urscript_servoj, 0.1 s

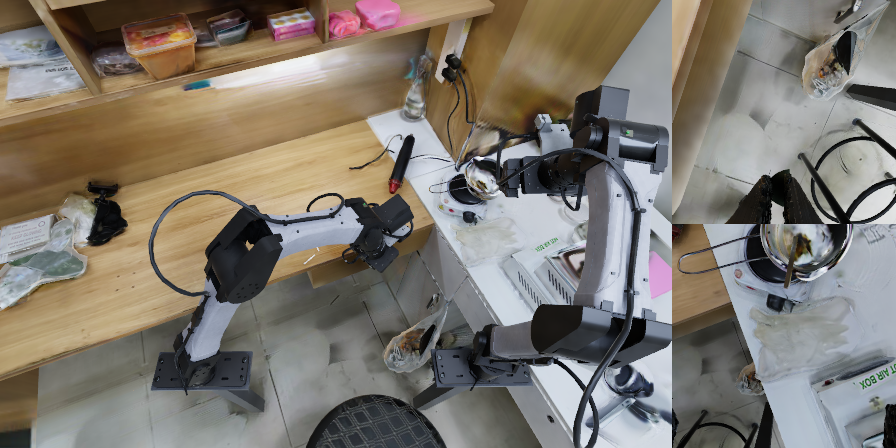R joints -14 78 100 -85 -5 -13, 276 -361 308, 45 -1 -89, -1 -100 1, 94. L joints -58 123 95 -46 1 -12, 248 -96 47, 13 -24 -96, -74 -67 7, 9. Camera -162 17 857, 54 -1 -84, -1 -100 0
servoj([-0.2457, 1.3607, 1.7404, -1.4848, -0.0928, -0.2270]) # right
rq_move(0) # right
servoj([-1.0172, 2.1472, 1.6602, -0.8009, 0.0142, -0.2039]) # left
rq_move(232) # left

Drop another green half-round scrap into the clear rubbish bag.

servoj([-1.1784, 2.2866, 1.7939, -0.6276, 0.0168, -0.1014]) # left
rq_move(239) # left
